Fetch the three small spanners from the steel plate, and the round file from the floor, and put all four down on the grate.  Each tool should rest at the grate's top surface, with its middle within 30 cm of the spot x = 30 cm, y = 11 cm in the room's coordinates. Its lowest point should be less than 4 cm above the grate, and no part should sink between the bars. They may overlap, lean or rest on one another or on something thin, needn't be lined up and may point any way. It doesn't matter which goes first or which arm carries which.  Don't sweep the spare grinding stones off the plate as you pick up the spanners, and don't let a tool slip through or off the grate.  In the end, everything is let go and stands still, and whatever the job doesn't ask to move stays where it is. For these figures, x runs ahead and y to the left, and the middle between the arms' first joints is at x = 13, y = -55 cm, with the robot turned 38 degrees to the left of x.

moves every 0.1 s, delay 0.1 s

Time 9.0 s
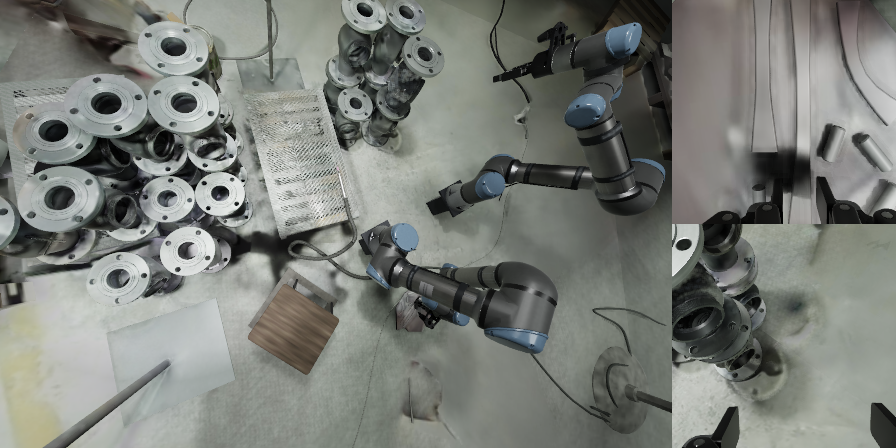C574 R697642425477588542588501547088 L682783191500600500429500570026

L500504500
L500504500
L501504500
L501504500
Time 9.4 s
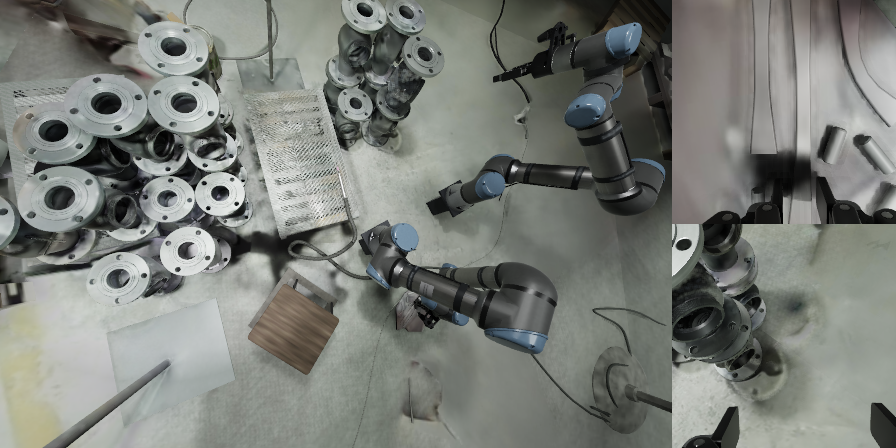C574 R697642425477588542588501547088 L682784191500600500429500570026

L501504500
L500504500
L500504500
L500504500
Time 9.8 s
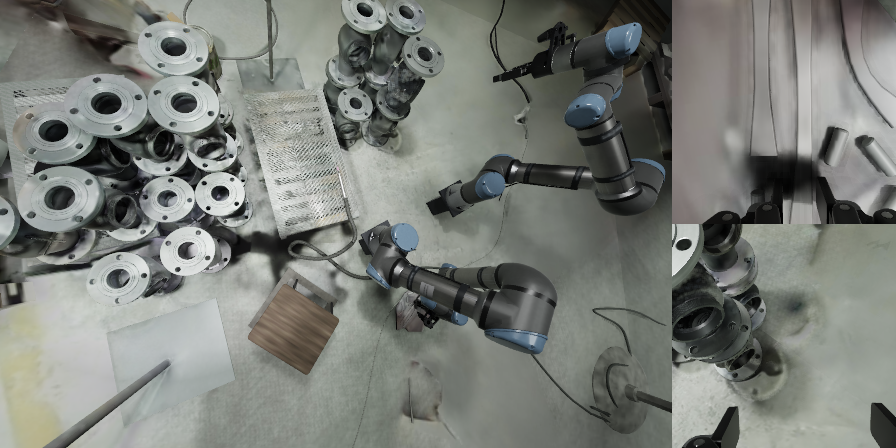C574 R697642425477588542588501547088 L682785191500600500429500570026

L500503500
L500500500
hold
L500499500
L499498500
L499497501
L499496501
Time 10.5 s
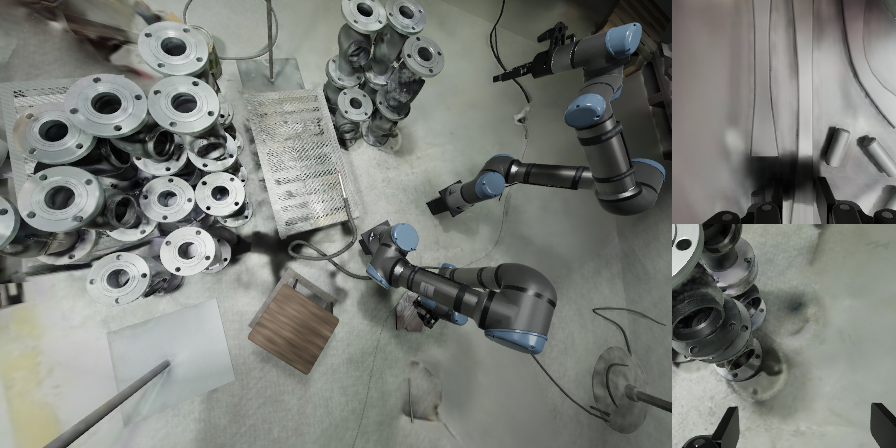C574 R697642425477588542588501547088 L682786191500600500429500570026

L500496501
L500498500
L500499500
L500500500500500500474
